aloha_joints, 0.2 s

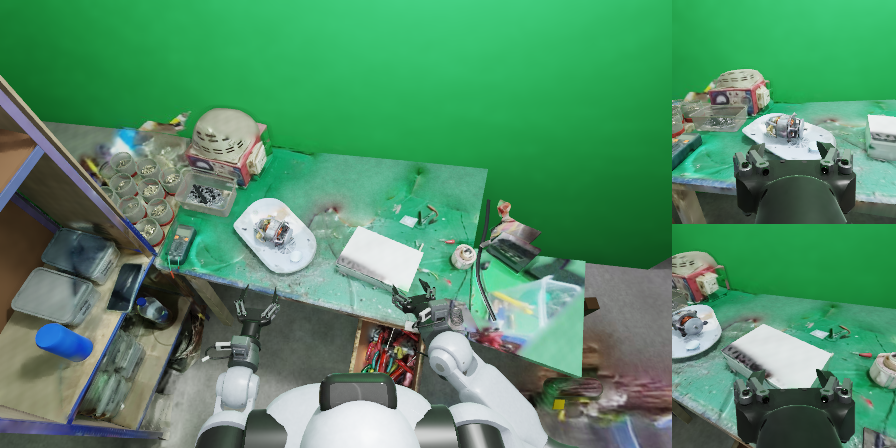R joints -82 41 19 138 61 -36 35, 420 -198 147, 81 14 -57, 17 -99 -1, 79. L joints 100 -78 -34 -128 -10 16 0, 421 220 135, 95 -11 -28, -12 -99 -1, 79. Camera 3 36 1282, 48 -3 -88, -3 -100 1
[1.740, -1.361, -0.589, -2.241, -0.176, 0.272, 0.001, 0.88, -1.438, 0.715, 0.333, 2.409, 1.059, -0.624, 0.615, 0.88]

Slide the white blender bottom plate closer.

[1.682, -1.311, -0.584, -2.215, -0.229, 0.300, -0.030, 0.40, -1.301, 0.728, 0.202, 2.386, 1.076, -0.656, 0.673, 0.42]
